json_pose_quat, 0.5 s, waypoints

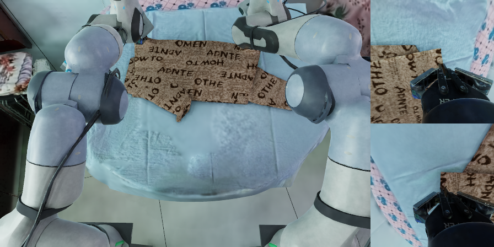R 801 -236 66, 24 -3 -97, -95 22 -24, 9. L 849 227 70, 36 -3 -93, 93 -5 36, 9. Camera -5 -4 933, 44 4 -90, 2 -100 -4
{"right": {"position": [0.801, -0.236, 0.066], "rotation": [0.083, -0.619, 0.777, -0.086], "gripper": 0.009}, "left": {"position": [0.849, 0.227, 0.070], "rotation": [0.138, 0.713, 0.677, 0.121], "gripper": 0.009}}

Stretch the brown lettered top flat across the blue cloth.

{"right": {"position": [0.860, -0.241, 0.121], "rotation": [0.158, -0.640, 0.735, -0.157], "gripper": 0.000}, "left": {"position": [0.870, 0.223, 0.128], "rotation": [0.166, 0.679, 0.697, 0.159], "gripper": 0.000}}
